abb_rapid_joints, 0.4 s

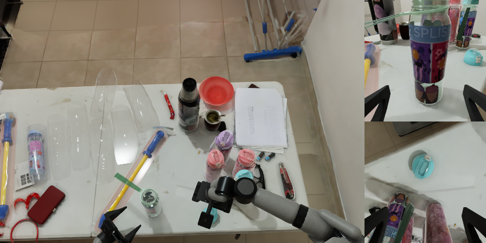R joints -38 54 -59 -131 -40 -9 -85, 325 -61 213, -1 1 -100, 34 94 1, 84. L joints 4 67 -52 -79 46 -67 -29, 297 236 101, 65 -75 -6, -76 -66 0, 87. Camera 20 31 1354, 48 1 -88, 0 -100 -1
T_ROB_R: MoveAbsJ [-38.4,54.5,-58.9,-130.9,-40.2,-8.5,-84.7], vmax, fine, tool0;
T_ROB_R: g_MoveTo 84.0;
T_ROB_L: MoveAbsJ [4.3,66.7,-52.2,-78.7,45.8,-67.5,-29.4], vmax, fine, tool0;
T_ROB_L: g_MoveTo 87.2;

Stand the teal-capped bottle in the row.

T_ROB_R: MoveAbsJ [-43.7,56.0,-58.6,-133.1,-34.7,-7.6,-86.3], vmax, fine, tool0;
T_ROB_R: g_MoveTo 86.2;
T_ROB_L: g_MoveTo 88.5;
